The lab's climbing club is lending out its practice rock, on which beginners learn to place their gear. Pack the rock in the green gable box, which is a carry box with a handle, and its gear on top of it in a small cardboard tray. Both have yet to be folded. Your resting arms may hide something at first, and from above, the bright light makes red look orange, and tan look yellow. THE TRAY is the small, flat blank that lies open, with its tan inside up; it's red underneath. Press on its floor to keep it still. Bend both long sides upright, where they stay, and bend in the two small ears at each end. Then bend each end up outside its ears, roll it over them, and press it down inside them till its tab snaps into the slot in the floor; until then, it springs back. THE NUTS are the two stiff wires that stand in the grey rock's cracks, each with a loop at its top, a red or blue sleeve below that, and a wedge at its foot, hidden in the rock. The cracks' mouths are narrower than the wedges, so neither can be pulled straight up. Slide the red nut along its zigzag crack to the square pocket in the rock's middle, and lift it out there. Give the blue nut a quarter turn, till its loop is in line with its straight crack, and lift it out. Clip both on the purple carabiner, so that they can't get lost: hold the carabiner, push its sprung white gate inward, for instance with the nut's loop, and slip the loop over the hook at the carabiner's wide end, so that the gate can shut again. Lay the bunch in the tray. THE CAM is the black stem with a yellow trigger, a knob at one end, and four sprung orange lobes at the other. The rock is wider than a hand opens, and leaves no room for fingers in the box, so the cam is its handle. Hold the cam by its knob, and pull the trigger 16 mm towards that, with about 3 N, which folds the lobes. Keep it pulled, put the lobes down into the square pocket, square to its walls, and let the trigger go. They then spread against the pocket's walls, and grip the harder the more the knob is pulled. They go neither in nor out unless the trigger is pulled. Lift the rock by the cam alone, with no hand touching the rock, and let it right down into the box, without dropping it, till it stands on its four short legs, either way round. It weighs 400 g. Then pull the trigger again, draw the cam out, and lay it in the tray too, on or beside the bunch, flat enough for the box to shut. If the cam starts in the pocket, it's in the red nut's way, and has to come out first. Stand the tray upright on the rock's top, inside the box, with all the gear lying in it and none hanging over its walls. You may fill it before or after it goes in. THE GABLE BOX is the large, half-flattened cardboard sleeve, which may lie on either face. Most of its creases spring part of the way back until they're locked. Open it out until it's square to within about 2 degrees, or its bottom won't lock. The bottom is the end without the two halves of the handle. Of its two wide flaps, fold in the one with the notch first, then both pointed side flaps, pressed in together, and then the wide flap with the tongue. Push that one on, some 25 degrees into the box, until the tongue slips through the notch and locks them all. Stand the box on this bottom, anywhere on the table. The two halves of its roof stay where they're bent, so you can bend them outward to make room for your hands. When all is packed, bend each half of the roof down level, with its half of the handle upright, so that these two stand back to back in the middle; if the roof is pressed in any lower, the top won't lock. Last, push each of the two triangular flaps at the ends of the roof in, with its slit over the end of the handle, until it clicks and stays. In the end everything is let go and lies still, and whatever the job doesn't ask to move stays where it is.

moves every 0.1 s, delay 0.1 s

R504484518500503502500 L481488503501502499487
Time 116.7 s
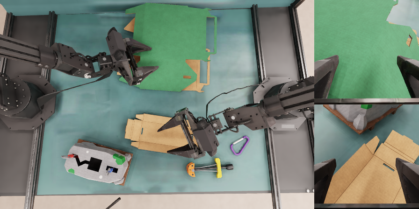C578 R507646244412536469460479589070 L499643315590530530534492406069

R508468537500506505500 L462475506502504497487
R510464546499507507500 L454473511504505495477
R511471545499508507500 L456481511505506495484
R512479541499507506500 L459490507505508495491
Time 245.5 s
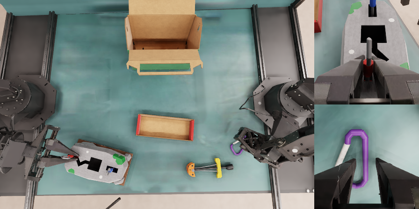C578 R582665239501600501578500437022 L441643233589537475473500404006

hold
R501503500
R501506501
R502507502
R503509503
R503510503
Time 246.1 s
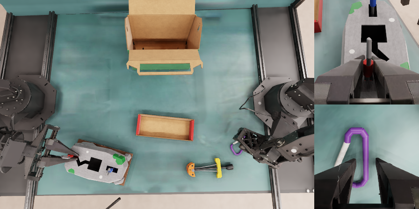C578 R582666239500600500578500437022 L441643233589537475473500404006

R504511503
R504511504
R500500500500500500500
hold
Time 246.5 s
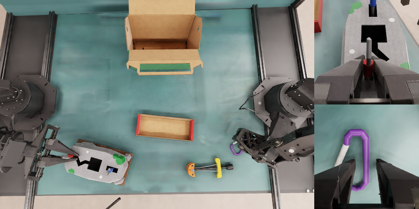C578 R582668238500600500578500437022 L441643233589537475473500404006

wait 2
R500501500500500500478
R500501500500500500478
R500501500500500500490
hold
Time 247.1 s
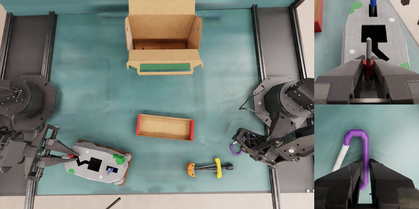C578 R582668238500600500578500438005 L441643233589537475473500404006

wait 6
L503498496
L506496493
L508496492
L510496493
L510497491
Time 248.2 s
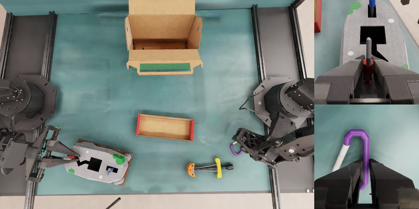C578 R582668238500600500578500438005 L442643232589538475473500404006

L509497489
L508496486499500499495
L508496485
L507496484
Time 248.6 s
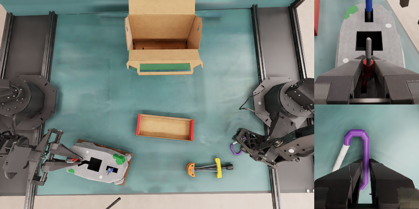C578 R582668238500600500578500438005 L444643230589538476474500404006

L507496484
L506496487
L505496491
L506496494
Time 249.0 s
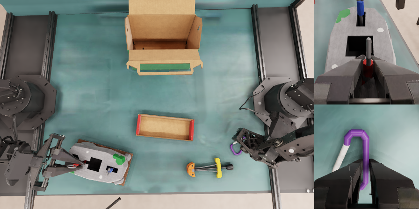C578 R582668238500600500578500438005 L445643227589538476474500404006

L507496495
L508495499498501499495
L509494503
L510493505
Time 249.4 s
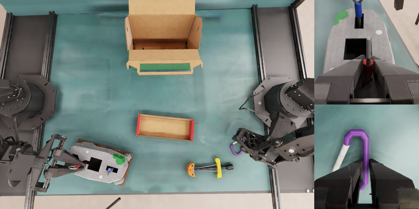C578 R582668238500600500578500438005 L447643226589539475473500404006

L510494505
L511493502
L512494499
L514494496
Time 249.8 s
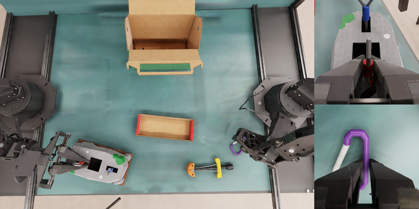C578 R582668238500600500578500438005 L449643228589539475473500404006

L516496494
L519495492
L521495492
L522495493
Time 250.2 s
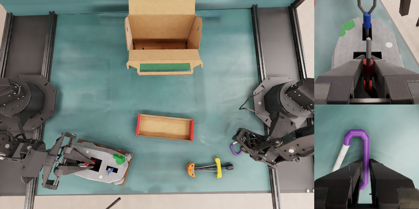C578 R582668238500600500578500438005 L454643227589538474472499404006

L522494493
L516494495
L510494495
L506486495498500497495
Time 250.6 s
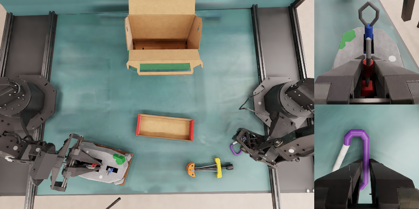C578 R582668238500600500578500438005 L459643226589539474473499404006

L505477496497500497495
L504470495497500497495
L504465495496500497495
L504476496498500497495
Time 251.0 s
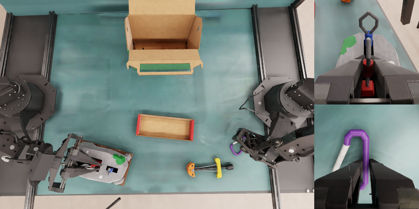C578 R582668238500600500578500438005 L459639226589539474472500404006

L503486498
L503493498499499498495
L502496499500499499495
L502498500
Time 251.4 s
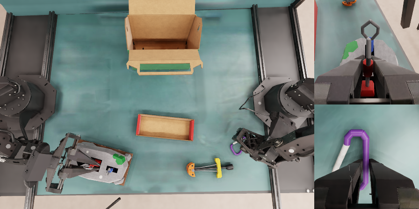C578 R582668238500600500578500438005 L459637227589539475473499404006

L502497498
L502496498
L502495498
L502495498
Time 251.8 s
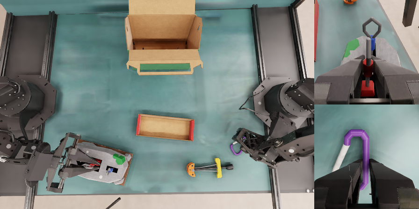C578 R582668238500600500578500438005 L459638227589539476474500404006

L502495498
L502495497
L502495498
L502496497
L502496497
L502495497
L502495497
L502495497
L502495497
L502495497
L502495497
L502495497
L502495497
L502495497
L502496498
L502496498
L501497498
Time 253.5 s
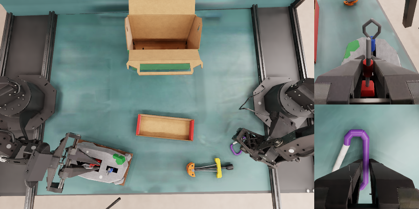C578 R582668238500600500578500438005 L459637227589539476473501404006

L501497498
L501497498
L501497498
L501497498
R499495499499500501496 L508475505497497498495
R497489497 L515453511494494496495
R490468497496494503496 L527462524489489493495
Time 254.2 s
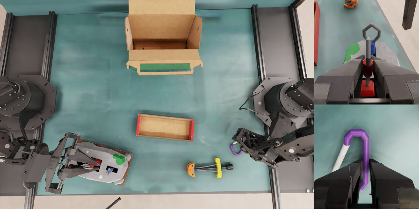C578 R582667238500600499578500438005 L460633228590537476474500403006

R484450497494489504496 L536484535485485492495
R476455500492482507496 L546496534483486491495
R471469502490476509496 L550498527482489489495
R469480504491474511496 L553500518480494490495
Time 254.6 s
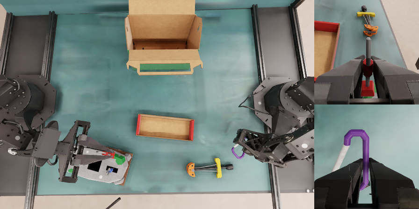C578 R576655238496600492589500454005 L473627237596525485490482402006

R468483504492474513496 L555501511478498490495
R469484504494474515496 L557506505478501492495
R470484505495474516496 L557509502478504494495
R471484505497474517496 L556505505480506496495
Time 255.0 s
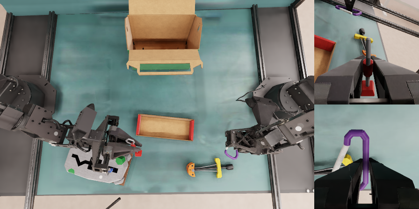C578 R567650240487597481599511489005 L492630241598512483490454412006

R472484506498474518496 L554498512482507498495
R472484506500474519496 L535495511489504498495
R473483507501475520496 L517495508496502498495
R474483507503475520496 L505494499
